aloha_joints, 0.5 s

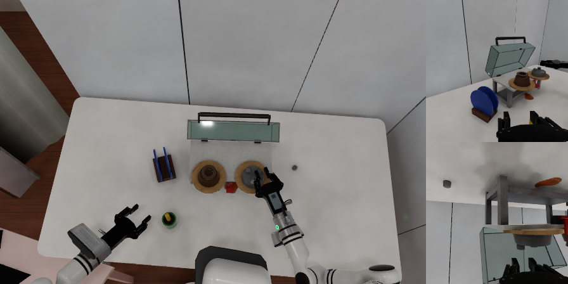R joints 17 98 5 74 -90 -68 145, 405 -128 171, 94 35 -6, -35 94 0, 25. L joints 30 -92 -80 -87 -130 51 -71, 279 239 163, 71 -59 -38, -64 -77 0, 45. Camera 35 32 1284, 39 -1 -92, 0 -100 1
[0.516, -1.611, -1.394, -1.526, -2.265, 0.895, -1.235, 0.70, 0.296, 1.712, 0.091, 1.291, -1.567, -1.191, 2.526, 0.39]

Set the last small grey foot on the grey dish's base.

[0.516, -1.611, -1.394, -1.526, -2.265, 0.895, -1.235, 0.72, 0.408, 1.320, 0.260, 1.816, -0.802, -0.887, 2.145, 0.51]
